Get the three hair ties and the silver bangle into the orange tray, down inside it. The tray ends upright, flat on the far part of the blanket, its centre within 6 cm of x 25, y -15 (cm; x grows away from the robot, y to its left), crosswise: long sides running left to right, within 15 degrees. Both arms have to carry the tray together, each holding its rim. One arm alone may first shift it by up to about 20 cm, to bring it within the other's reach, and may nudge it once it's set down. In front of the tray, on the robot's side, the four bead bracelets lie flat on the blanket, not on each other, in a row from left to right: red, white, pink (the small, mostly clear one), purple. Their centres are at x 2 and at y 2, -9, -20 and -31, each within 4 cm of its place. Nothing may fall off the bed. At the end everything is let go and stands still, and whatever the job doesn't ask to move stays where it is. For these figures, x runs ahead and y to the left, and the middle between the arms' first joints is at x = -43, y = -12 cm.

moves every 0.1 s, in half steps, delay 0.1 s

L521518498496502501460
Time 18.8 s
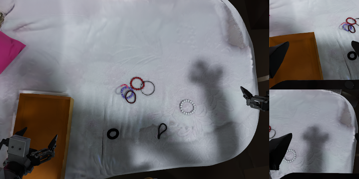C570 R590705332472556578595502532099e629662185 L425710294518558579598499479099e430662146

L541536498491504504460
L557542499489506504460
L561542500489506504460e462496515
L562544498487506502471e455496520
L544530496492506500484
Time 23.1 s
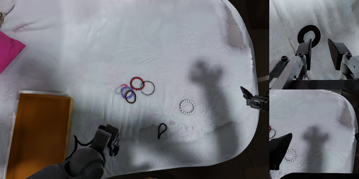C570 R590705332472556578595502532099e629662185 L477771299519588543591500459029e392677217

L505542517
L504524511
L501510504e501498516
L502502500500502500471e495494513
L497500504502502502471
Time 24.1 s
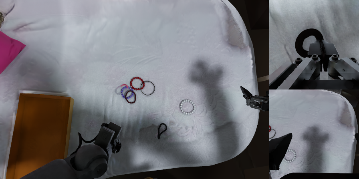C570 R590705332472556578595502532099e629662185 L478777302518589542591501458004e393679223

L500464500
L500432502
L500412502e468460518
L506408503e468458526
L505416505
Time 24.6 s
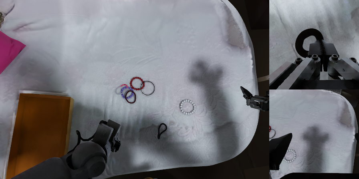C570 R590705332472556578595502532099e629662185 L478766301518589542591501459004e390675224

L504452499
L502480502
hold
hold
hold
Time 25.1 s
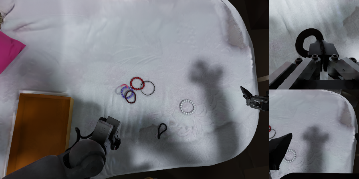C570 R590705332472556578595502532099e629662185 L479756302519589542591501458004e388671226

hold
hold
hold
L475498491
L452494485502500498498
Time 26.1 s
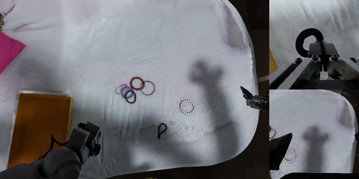C570 R590705332472556578595502532099e629662185 L461754297518588544591501459004e377652220

L450498474
L429500468500498500498
L457500479
L457504478
L448506476500498498498
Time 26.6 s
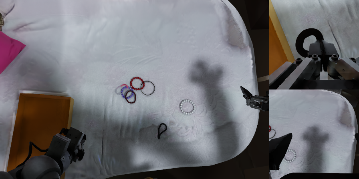C570 R590705332472556578595502532099e629662185 L449752293519587546592501460004e373638215

L424512471
L454510477
L451510478
L446508475502500498498
L422512471
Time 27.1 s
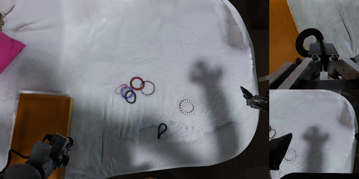C570 R590705332472556578595502532099e629662185 L436753289519586547592501461004e371626212

L452512476
L451510480500498502498
L444510475
L423514469500498500498
L449510478
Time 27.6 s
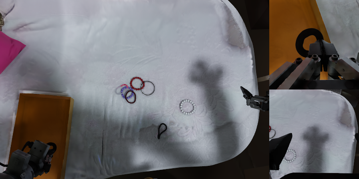C570 R590705332472556578595502532099e629662185 L421754284519585549593501462004e371616211

L451518478
L447524478500498500498
L426532473
L451522480
L473538491
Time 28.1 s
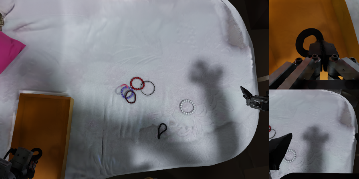C570 R590705332472556578595502532099e629662185 L408758279518585549593501463004e371614211

L491552496
L493558495
L489546496
L493536497
L497530495
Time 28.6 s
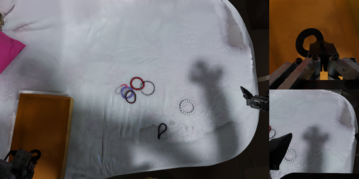C570 R590705332472556578595502532099e629662185 L405768280518585549593502464004e371622211

L501526496
L503522496
L503518494
L503518494
L503518494
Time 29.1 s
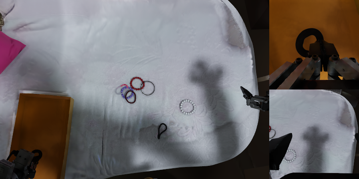C570 R590705332472556578595502532099e629662185 L405773280518585549593502464004e371627212

L503518496
L503516496
L503510494500500498522
L503506494500500498522
L502506492500500500517
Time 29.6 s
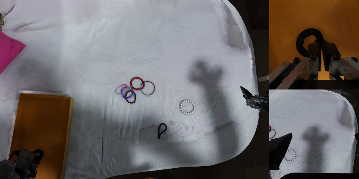C570 R590705332472556578595502532099e629662185 L405776281518585550593502464014e371630212

L503504493
L505504493
L505504495
L505502497
hold
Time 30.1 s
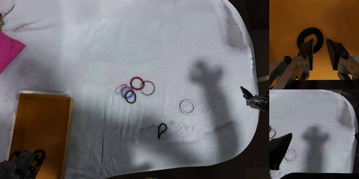C570 R590705332472556578595502532099e629662185 L405776280518585550593502464024e371629212

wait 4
L499480496
L495458493
L498426487500496500500
L511406484
L545430486502488498526
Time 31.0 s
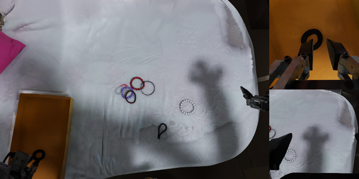C570 R590705332472556578595502532099e629662185 L404766278517585550594502465024e371621211

L569464489504478501526
L578482487502480498518
L569490489503482496505
L556498495502484498500
L554502494500486498500
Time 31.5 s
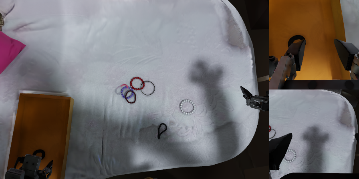C570 R590705332472556578595502532099e629662185 L417758276507583555598504481050e371618211

L539500497502488500500
L531500496502490500500
L519500496
L515500499500496500500
L513500498
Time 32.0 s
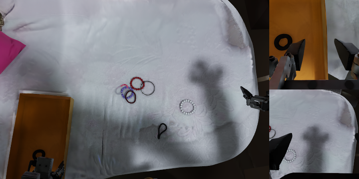C570 R590705332472556578595502532099e629662185 L424758275502583556599505490050e371626211

L519500498500496498500
L515502499500494500500
L515502499
L517500497500496500500
L511500498
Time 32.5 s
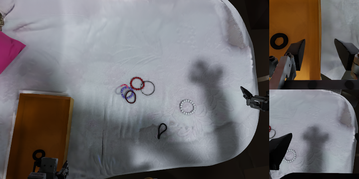C570 R590705332472556578595502532099e629662185 L428758275500582557600505494050e371629211

L508502500
hold
hold
hold
R473508501500494500460 L498518502500498500480
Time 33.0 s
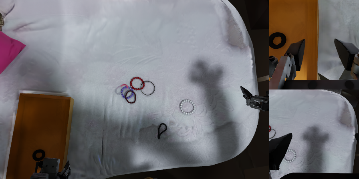C570 R590705332472556578595502532099e630661185 L429758275499582557600505495050e372632211

R447514502498488498460 L497536504500498500480
R430520503498484498460e546466548 L495542505500500500486
R424518502498484498479e554456557 L493540505
R425526498496482497490 L493540505
R444516497496486499500 L495528503
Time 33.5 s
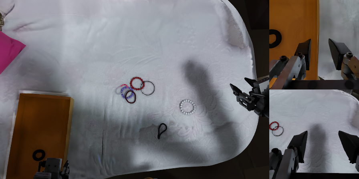C570 R577708333465557574591501542052e637656194 L429767276499582557600504495031e373638212

R449514502498488498500e529478550 L495522503
R438518502498486498500e532474565 L497522504
R427524498496484497500 L499526504
R451518501498490500500 L497518504
R449516502498488500500e511498551 L497508504502500502469
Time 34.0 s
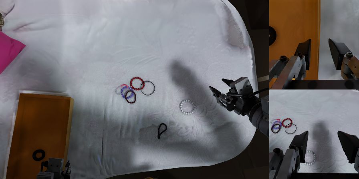C570 R562712334458559569585500553050e642654207 L429773276499582557600505495031e374643212

R438520502498486498500e509502561 L497500504502500502469
R428522502499484496500 L500500500500498500480
R449518500496488497500
R449514502498488500500e492518541
R440516505498486498500e490520549
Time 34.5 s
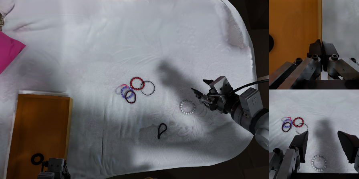C570 R548716334452561563579500561050e641658217 L428773276498582557600505495004e374644212

R429522500498484498500
R449514500498488500500
R451516501498488500500
R442518505498486498500e483520554
R426522502496484497500e479520565
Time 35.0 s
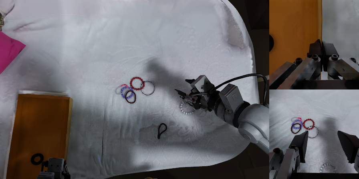C570 R535720335446562556572499570050e637665227 L428773276498582557600505496004e374644212

R451516503498490498500
R449516502498490500500
R440522503498486498500e477514555
R428522502498484498500e473512566
R453516503498488498500
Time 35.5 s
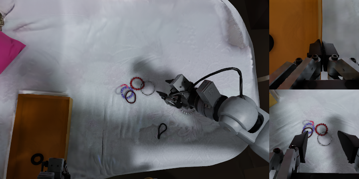C570 R517725335440564548562500579050e631670241 L428773276498582557600505496004e374644212

R451516501498488498500 L510500502
R442520505499486496500 L520498502
R426522502496484497500e465506567 L530498502
R453516503498490498500e483488558 L528498503
R456518504500488498500 L530498504
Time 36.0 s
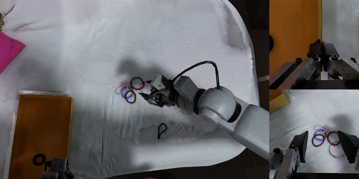C570 R502728336436566539552500585050e623673254 L431773276497582557600506497004e375647212

R443524501500484498500 L534496504
R430524505500484498500 L544496504
R452518505500490498500e472492552 L532496504
R453518503501488496500e473484554 L529494508
R444524503503484494500 L531494508
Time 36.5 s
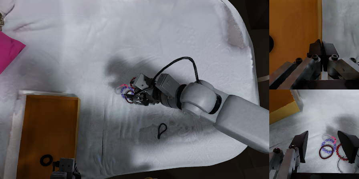C570 R488733336432566532542499591050e616673265 L438773276497583556600506497004e376651212

R430526503503482496500 L541494508e512526488
R456522504500488498500 L527496507e509518487
R456522506502488498500e467486545 L526496503
R444526505505484497500e455482552 L529496506
R432528503505482497500 L542494506
